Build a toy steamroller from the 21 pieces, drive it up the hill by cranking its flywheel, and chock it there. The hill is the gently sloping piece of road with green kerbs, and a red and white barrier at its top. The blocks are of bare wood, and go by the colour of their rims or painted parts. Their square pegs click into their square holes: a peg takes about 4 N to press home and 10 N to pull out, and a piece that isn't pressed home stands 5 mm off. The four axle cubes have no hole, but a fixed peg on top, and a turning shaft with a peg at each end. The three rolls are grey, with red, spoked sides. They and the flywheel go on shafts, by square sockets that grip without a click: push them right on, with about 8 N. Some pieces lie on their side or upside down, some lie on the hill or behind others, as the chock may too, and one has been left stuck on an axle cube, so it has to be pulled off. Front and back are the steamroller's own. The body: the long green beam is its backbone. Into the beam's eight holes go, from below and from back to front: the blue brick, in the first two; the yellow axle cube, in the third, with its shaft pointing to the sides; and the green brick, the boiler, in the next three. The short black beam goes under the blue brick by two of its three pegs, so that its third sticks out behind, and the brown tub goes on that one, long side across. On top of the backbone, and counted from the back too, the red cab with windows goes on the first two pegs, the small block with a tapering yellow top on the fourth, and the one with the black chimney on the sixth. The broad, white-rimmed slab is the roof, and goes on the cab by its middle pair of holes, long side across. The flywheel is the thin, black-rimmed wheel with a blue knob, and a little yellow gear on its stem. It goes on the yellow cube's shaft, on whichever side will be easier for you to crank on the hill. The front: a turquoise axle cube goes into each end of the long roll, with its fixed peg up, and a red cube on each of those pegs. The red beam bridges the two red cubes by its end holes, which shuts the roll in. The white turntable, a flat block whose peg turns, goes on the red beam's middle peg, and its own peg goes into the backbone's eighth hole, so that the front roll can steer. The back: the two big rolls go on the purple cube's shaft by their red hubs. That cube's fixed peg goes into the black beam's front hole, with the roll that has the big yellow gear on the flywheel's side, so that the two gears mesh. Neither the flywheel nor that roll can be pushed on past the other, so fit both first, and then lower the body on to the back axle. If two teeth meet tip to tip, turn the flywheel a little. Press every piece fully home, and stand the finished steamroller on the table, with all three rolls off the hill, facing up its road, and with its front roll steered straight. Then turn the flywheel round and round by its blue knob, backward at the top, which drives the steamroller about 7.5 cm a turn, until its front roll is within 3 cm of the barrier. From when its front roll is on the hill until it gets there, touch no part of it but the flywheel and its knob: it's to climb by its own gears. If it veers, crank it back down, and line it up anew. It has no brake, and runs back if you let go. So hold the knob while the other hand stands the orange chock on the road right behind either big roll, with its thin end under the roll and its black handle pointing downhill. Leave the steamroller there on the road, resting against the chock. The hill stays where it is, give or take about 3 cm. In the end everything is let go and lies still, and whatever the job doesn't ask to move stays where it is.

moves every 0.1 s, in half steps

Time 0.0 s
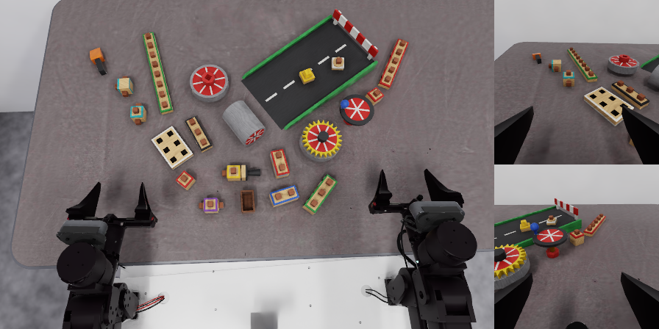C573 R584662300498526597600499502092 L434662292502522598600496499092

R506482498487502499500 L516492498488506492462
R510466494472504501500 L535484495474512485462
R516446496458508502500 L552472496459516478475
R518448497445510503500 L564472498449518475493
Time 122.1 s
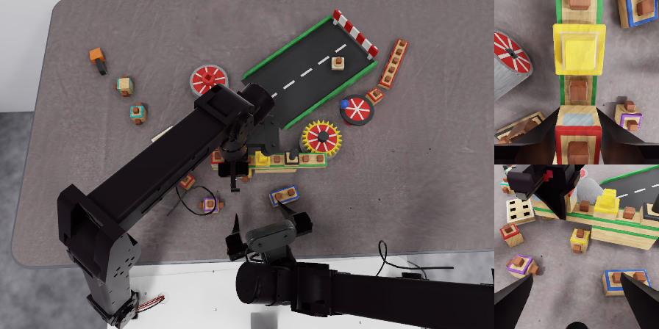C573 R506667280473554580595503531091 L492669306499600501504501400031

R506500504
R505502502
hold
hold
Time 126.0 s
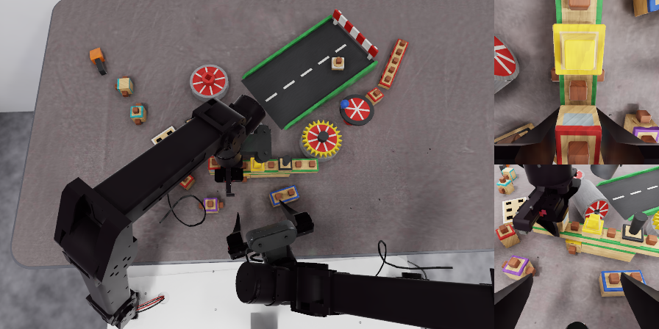C573 R506667280475553581596501530091 L489679306501600501504501400031

L498498501
hold
L503498501
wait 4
L497506499499500503490
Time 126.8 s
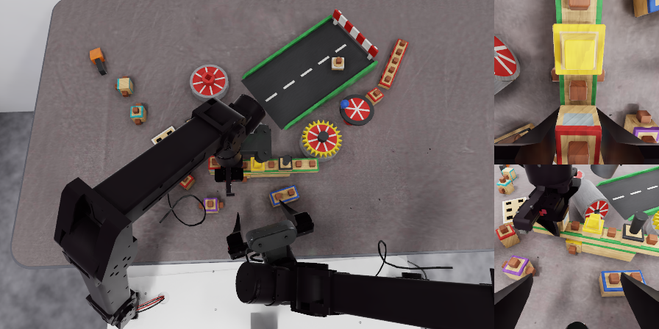C573 R506667280475553581596501529091 L489679306501600501504501400031

L497514497497502503490
L494518496497502503490
L493524494496502506490
L491524493496502506490
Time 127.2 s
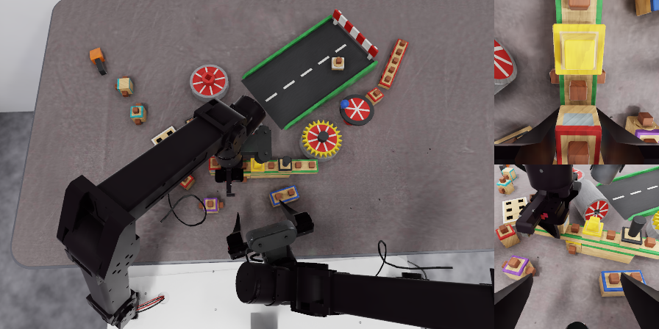C573 R506667280475553581596501529091 L489681306500600500503500400031

L490520491494502507490
L491518493496502506490
L491518493496502506490
L494512496499502503490
L500504500500502500490
L501502502
L503500501502500499490
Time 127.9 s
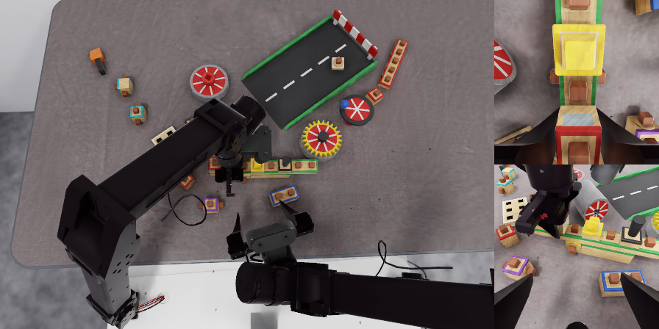C573 R506667280475553581596501529091 L489681306500600500503500400031

hold
hold
hold
hold
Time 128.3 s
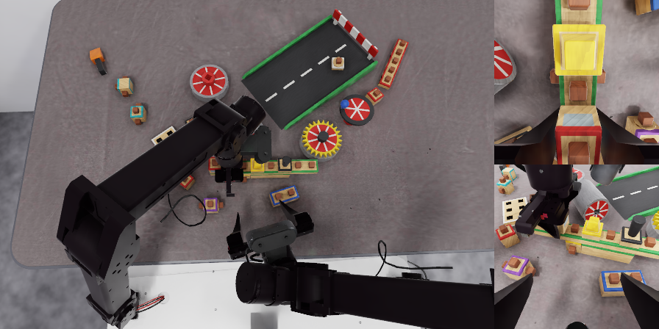C573 R506667280475553581596501529091 L489681306500600500503500400031

hold
hold
hold
R524490484500494500500 L503468503
R550478469500488500500 L504434505
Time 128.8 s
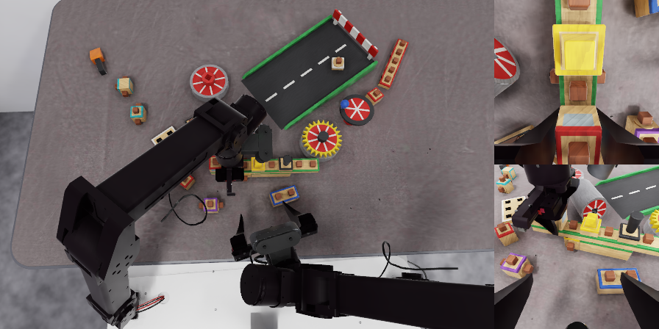C573 R510666279473553581595501531091 L490678307501600501503501400031

R581476456500480500500 L533408497498494501490
R601482450499476498500 L560400489496486502490
R601504457500474496500 L588422471494480502490
R593520464500474496500 L592446456491474506490
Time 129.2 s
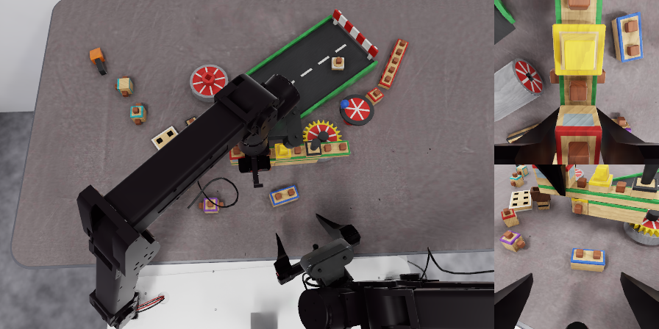C573 R528663270461551576589502545091 L505661306503600503511502401031

R569528474498478496500 L595478442491472506490
R548526480498484496500 L593500436493470505490
R523516487497490497500 L581524439495472504490
R508506493 L570536444495474504490
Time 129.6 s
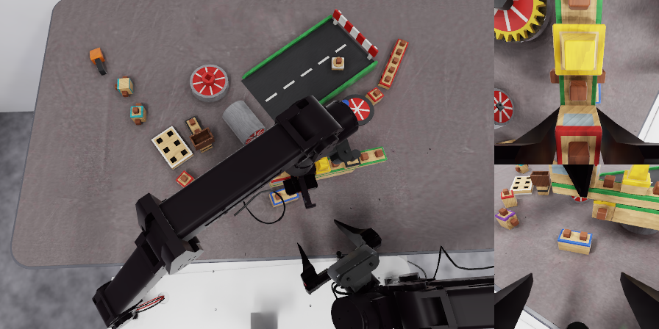C573 R536667267456552573585499552091 L524662295501600500525500403031

L538542467497482503490
R497500497 L513544488499488503490
R497500497 L497526503501494502490
R497500497 L495502509
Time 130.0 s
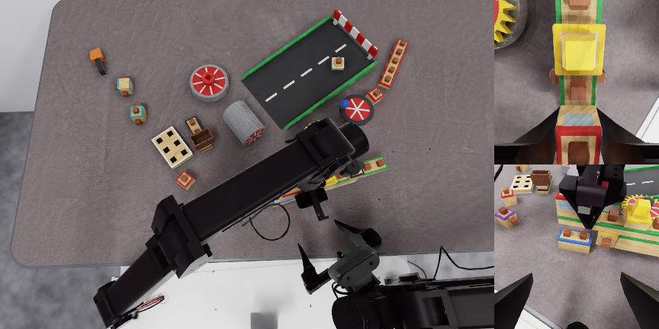C573 R537667267456553572585500552091 L528670291499600498531499405031

R497500497 L497492508
L493492505
L495494504
L495494504
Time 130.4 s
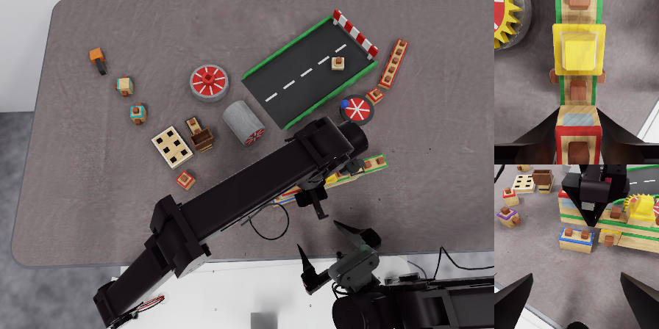C573 R536667267455553572585500553091 L528670292500600499531499405031

L495494504
L494496502
L496496502
hold
